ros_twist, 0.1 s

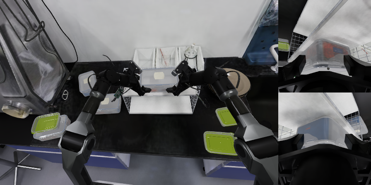R 487 -40 250, 41 60 -69, -84 55 -2, 86. L 479 118 254, 46 -54 -71, 79 62 4, 85. Camera 3 5 813, 59 18 -79, 12 -98 -13

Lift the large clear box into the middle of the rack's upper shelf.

right_twist: {linear: {x: 0.000, y: 0.002, z: 0.005}, angular: {x: 0.00, y: 0.00, z: 0.00}}
right_gripper: {position: 0.086}
left_twist: {linear: {x: 0.000, y: -0.002, z: 0.006}, angular: {x: 0.00, y: 0.00, z: 0.00}}
left_gripper: {position: 0.086}
